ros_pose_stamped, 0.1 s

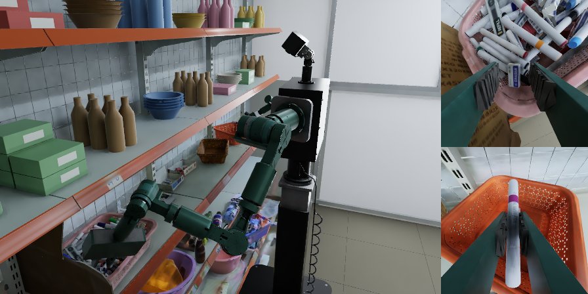R 472 -759 132, 81 -9 -58, -12 -99 -1, 15. L 409 779 112, 58 -9 -81, -55 -78 -31, 36. Camera -225 1396 779, 35 -87 -34, -93 -37 0
right_pose: {position: {x: 0.4724, y: -0.7588, z: 0.1324}, orientation: {x: 0.888, y: -0.057, z: 0.456, w: 0.021}}
right_gripper: {position: 0.0147}
left_pose: {position: {x: 0.4088, y: 0.7786, z: 0.1120}, orientation: {x: -0.892, y: 0.329, z: -0.305, w: 0.060}}
left_gripper: {position: 0.0364}

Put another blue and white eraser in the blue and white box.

right_pose: {position: {x: 0.4834, y: -0.7581, z: 0.1287}, orientation: {x: 0.884, y: -0.059, z: 0.464, w: 0.018}}
right_gripper: {position: 0.0000}
left_pose: {position: {x: 0.4128, y: 0.7803, z: 0.1019}, orientation: {x: -0.892, y: 0.330, z: -0.301, w: 0.062}}
left_gripper: {position: 0.0367}
